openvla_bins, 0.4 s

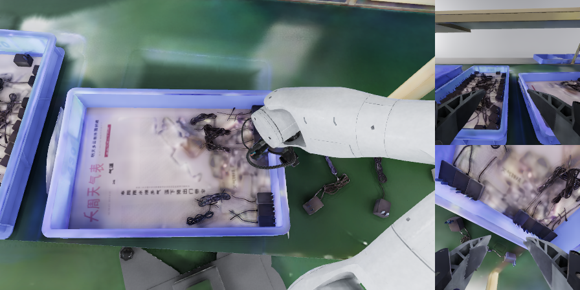R 160 7 791, 13 24 96, -53 -80 27, 65. L -544 171 556, 0 -82 57, 100 4 6, 79. Camera 868, 5 -35 -93

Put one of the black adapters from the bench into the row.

180 93 147 139 102 40 183 128 128 128 128 128 128 255
